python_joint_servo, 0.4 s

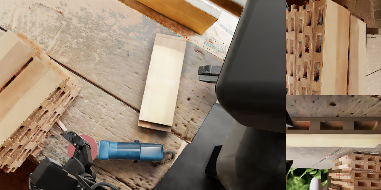R joints -7 -54 113 -121 8 68 -83, 126 -174 83, 92 29 -26, 24 8 97, 54. L joints 22 17 17 -159 46 78 20, 380 244 247, 81 -8 -58, -11 -99 -2, 108. Camera 168 147 915, 11 -20 -97, -88 -47 0
right.servo_j([-0.124, -0.949, 1.966, -2.107, 0.144, 1.194, -1.443])
right.gripper.move(0.054)
left.servo_j([0.380, 0.303, 0.305, -2.783, 0.801, 1.367, 0.349])
left.gripper.move(0.108)

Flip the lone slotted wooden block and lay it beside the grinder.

right.servo_j([-0.069, -1.014, 1.960, -2.236, 0.225, 1.272, -1.410])
right.gripper.move(0.108)
